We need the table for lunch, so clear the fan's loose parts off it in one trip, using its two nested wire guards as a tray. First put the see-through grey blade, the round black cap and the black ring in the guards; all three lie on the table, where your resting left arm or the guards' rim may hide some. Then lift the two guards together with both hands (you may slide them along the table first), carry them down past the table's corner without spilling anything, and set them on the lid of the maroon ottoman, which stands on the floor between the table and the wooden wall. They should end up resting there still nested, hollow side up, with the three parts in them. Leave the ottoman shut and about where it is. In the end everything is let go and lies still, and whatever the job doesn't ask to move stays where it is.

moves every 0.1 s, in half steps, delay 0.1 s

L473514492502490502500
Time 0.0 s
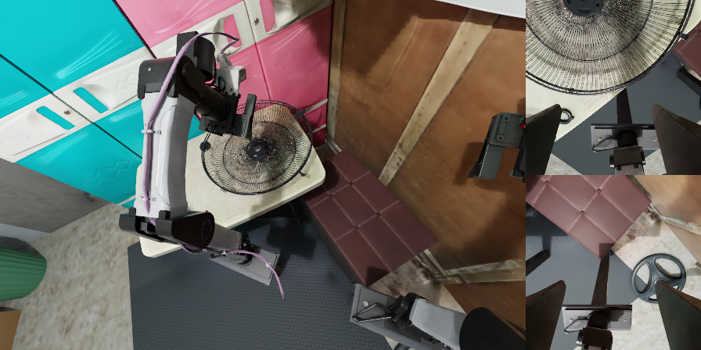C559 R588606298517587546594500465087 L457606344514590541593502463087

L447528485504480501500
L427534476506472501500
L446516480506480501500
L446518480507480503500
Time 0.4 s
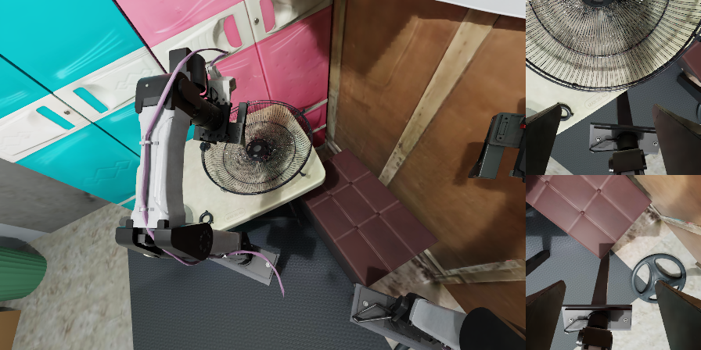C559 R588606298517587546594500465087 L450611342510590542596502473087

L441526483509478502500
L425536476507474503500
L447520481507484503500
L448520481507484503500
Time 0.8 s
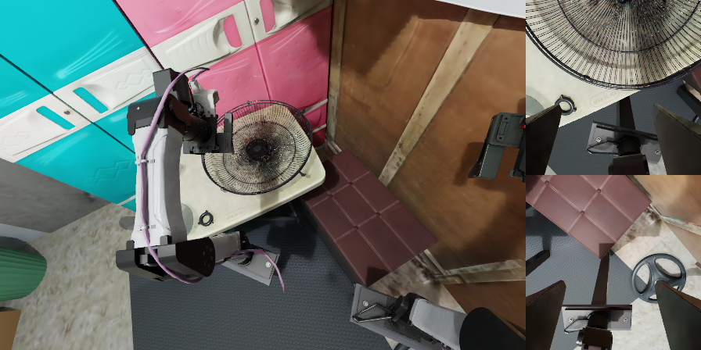C559 R588606298517587546594500465087 L438616338502589546599504489087

L443526482507482503500
L429534477507476503500
L453524484506486501500
L455524484506486501500
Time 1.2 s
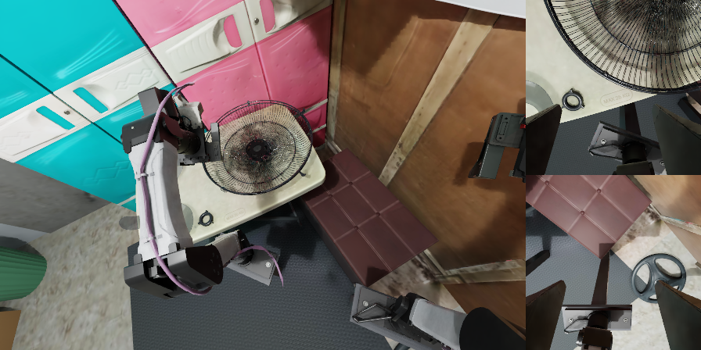C559 R588606298517587546594500465087 L429621335494587548600506502087

L447526483508484500500
L433534476509478502500
L455524484506488501500
L457524483506488501500
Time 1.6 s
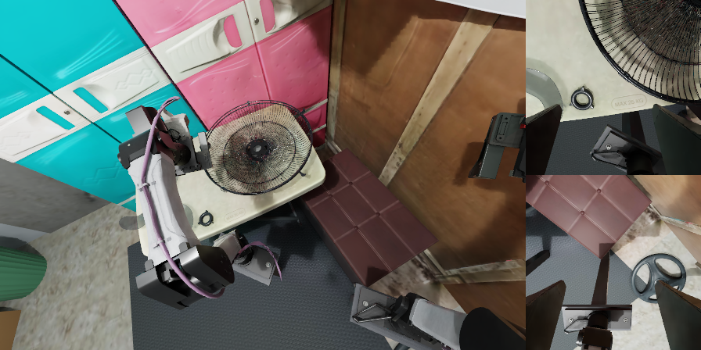C559 R588606298517587546594500465087 L419626332486586550599507516087

L447526485508484500500
L433534478508478500500
L458524485506488501500
L458524485506488501500
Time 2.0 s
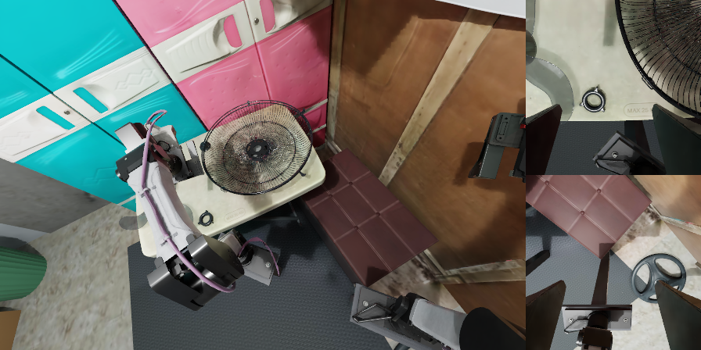C559 R588606298517587546594500465087 L409631329479584550596507529087

L449526485509484502500
L433534478508478500500
L457526483506486499500
L456528486506486499500
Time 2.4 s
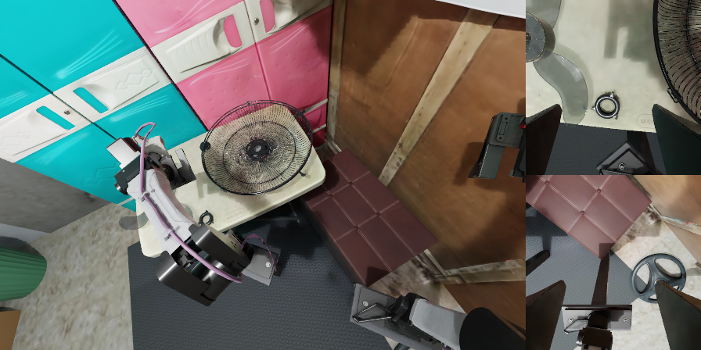C559 R588606298517587546594500465087 L399635326471582549591507541087

L448534487508484498500
L434542480508478498500
L458534485503486497500
L458534487503486497500
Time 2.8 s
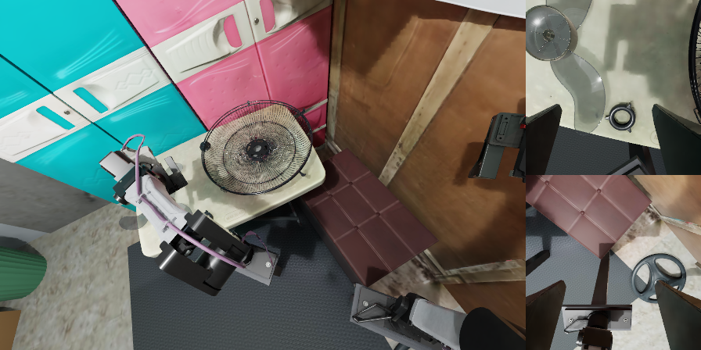C559 R588606298517587546594500465087 L389640323464580548585507552087

L448534487508482498500
L433544478508476498500
L459536483505482495500
L462540488505482495500
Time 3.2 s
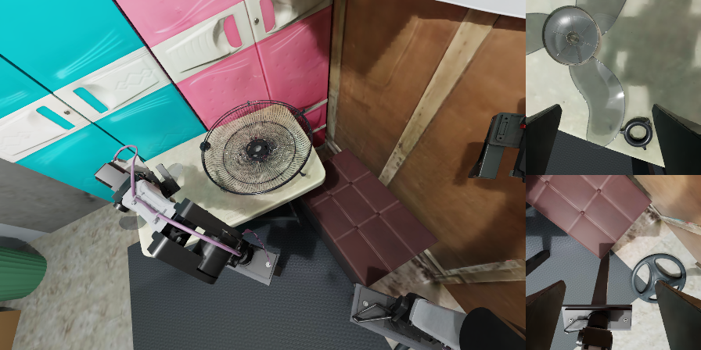C559 R588606298517587546594500465087 L379646320458578546579507561087

L455544492508478498500
L452554486507474496500
L467548483505478493500
L478544486503480495500
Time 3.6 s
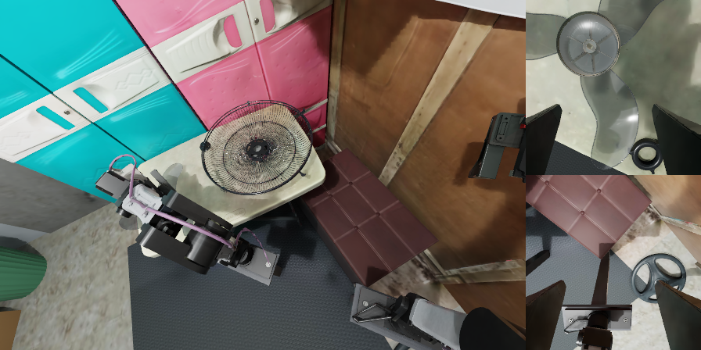C559 R588606298517587546594500465087 L372652319453576544572505569087

L482538492504480499500
L486540493503480497500
L490536492501482496500
L492530494501484496500
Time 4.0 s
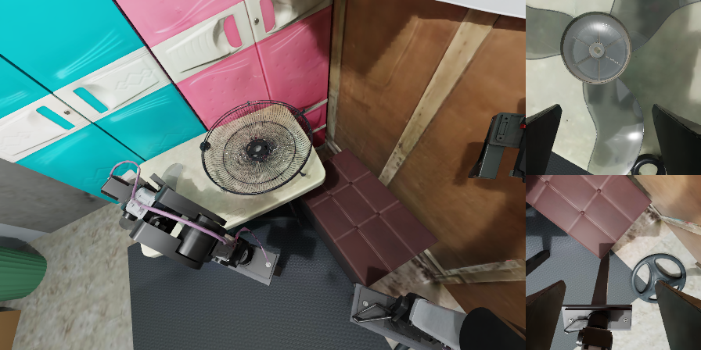C559 R588606298517587546594500465087 L369657319449575542566503575087

L492526494502486498500
L493524495502488498500
L495526495502490498500
L495526495502490498500
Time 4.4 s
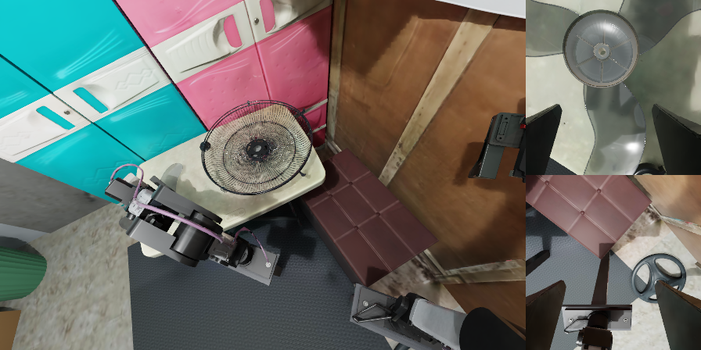C559 R588606298517587546594500465087 L367661319447575540562501578087

L497520495500492498500
L499514496500494498500
L499508496
L499508496
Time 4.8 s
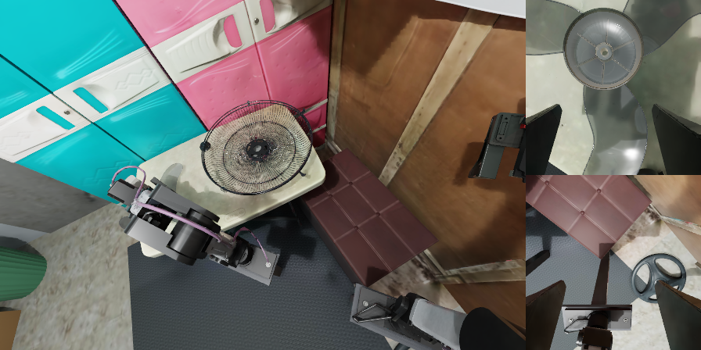C559 R588606298517587546594500465087 L367663319447575539560501580087

L500508498
L500508498
L500508498
L499508496
L499508496
L500508498
L500508498
L500508498
L500508498
L500508498
L501506496
L502504498
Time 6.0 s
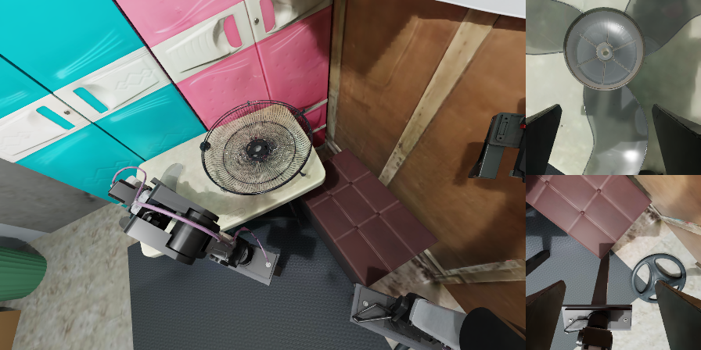C559 R588606298517587546594500465087 L367663318446575539559501581087

hold
hold
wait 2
L492500520491504490481
L483502543483510479481
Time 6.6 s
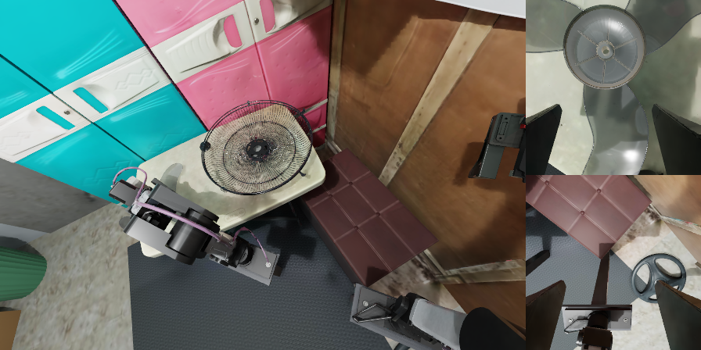C559 R588606298517587546594500465087 L367664318448576538559501581083

L467494563478514474470
L456478576481516480480
L455478574481516482470
L460486569481516482480
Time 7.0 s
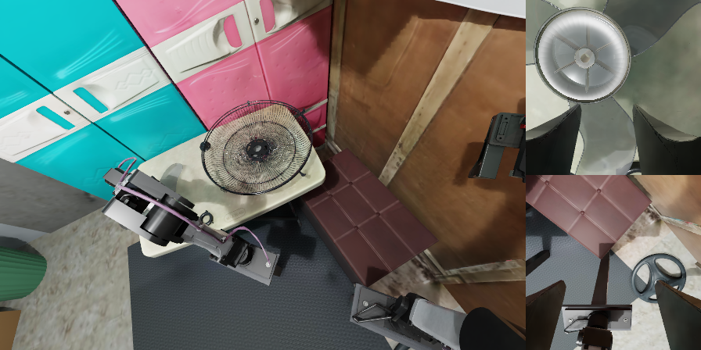C559 R588606298517587546594500465087 L365667325467590528563499577045

L468488550488514491489
L474496537496510501500
L481502525499508506500
L484510520501506506500
